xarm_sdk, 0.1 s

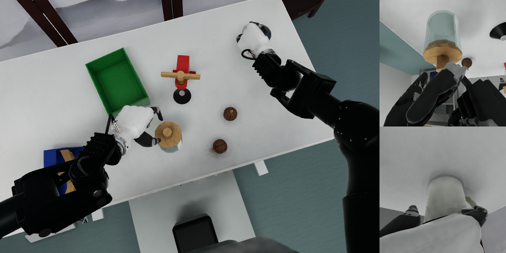R 610 -355 66, 28 -48 -84, 87 50 0, 90, tips -18 115 191, -9 204 182, -25 143 149, -46 147 143, -68 151 138. L 386 16 141, -23 -60 -76, 94 -35 0, 50, tips 43 109 189, 43 193 192, 49 130 148, 69 135 140, 89 138 129. Camera 191 -17 810, 26 -7 -96, -26 -96 0
right.set_servo_cartesian([609.9, -354.6, 65.6, 179.7, 33.4, 119.7])
right.set_gripper_position(803)
right.move_thumb(-18.2, 115.3, 191.1)
right.move_index(-9.4, 203.9, 182.1)
right.move_middle(-24.9, 142.5, 149.0)
right.move_ring(-46.3, 147.4, 143.3)
right.move_little(-67.7, 150.8, 138.2)
left.set_servo_cartesian([386.0, 15.8, 140.8, -179.8, 40.1, 69.7])
left.set_gripper_position(442)
left.move_thumb(43.3, 108.6, 189.4)
left.move_index(42.6, 193.1, 192.0)
left.move_middle(49.3, 130.4, 148.4)
left.move_ring(69.3, 134.6, 140.2)
left.move_little(89.3, 137.9, 129.4)

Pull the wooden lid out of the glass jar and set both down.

right.set_servo_cartesian([606.4, -348.4, 82.0, 179.7, 33.3, 119.6])
right.set_gripper_position(850)
right.move_thumb(-18.2, 116.0, 191.1)
right.move_index(-9.5, 203.4, 182.4)
left.set_servo_cartesian([385.7, 15.9, 140.7, -179.7, 40.1, 69.7])
left.set_gripper_position(421)
left.move_thumb(43.3, 108.2, 189.4)
left.move_index(42.6, 193.4, 191.9)
